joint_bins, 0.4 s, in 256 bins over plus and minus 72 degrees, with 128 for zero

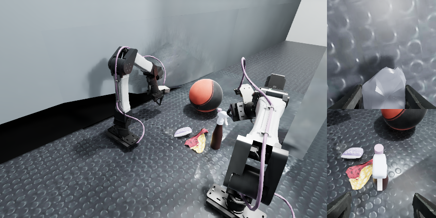R joints 8 51 57 -54 -34 -32, 215 -180 278, 47 64 -61, 81 -58 1, 63. L joints 10 95 60 -44 7 27, 324 346 78, 21 -8 -97, -31 -95 1, 43. Camera -457 -352 691, 65 54 -54, 64 -77 0

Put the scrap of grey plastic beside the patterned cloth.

128 128 128 128 128 128 179 128 128 128 128 128 128 91
